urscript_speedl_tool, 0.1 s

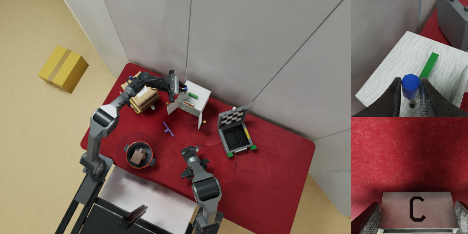R 102 1261 40, 24 89 -39, 86 -1 50, 67. L 31 1065 454, 86 50 3, 2 2 -100, 16. Camera 1290, -1 96 27, 100 1 0

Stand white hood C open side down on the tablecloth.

speedl(in_tool([-0.013, -0.017, -0.031, -0.01, 0.20, 0.03]), a=5) # right
rq_move(112) # right
speedl(in_tool([0.005, -0.008, 0.026, 0.42, -0.01, -0.29]), a=5) # left
rq_move(253) # left
